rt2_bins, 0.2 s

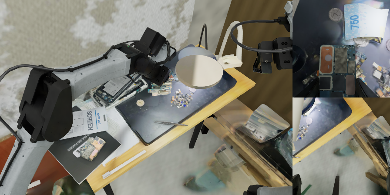R 273 -359 304, 48 -2 -88, -2 -100 1, 98. L 461 -110 90, 46 -44 -77, -68 -73 1, 41. Camera -92 -32 658, 62 -2 -78, -4 -100 0

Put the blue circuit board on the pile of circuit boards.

0 128 128 128 128 128 128 0 128 128 127 128 128 128 255
